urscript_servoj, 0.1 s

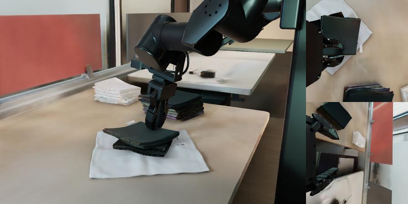R joints 63 -24 -28 -131 -31 16 10, 265 -384 213, 81 10 -58, 12 -99 0, 105. L joints 7 31 -21 -112 70 68 49, 256 183 42, 20 -4 -98, -21 -98 0, 26. Camera -179 1084 406, 42 -86 -27, -90 -44 1
servoj([1.0922, -0.4111, -0.4809, -2.2921, -0.5327, 0.2719, 0.1770]) # right
rq_move(0) # right
servoj([0.1282, 0.5431, -0.3734, -1.9497, 1.2224, 1.1923, 0.8566]) # left
rq_move(191) # left

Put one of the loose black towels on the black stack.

servoj([0.1306, 0.5448, -0.3758, -1.9494, 1.2193, 1.1861, 0.8453]) # left
rq_move(255) # left
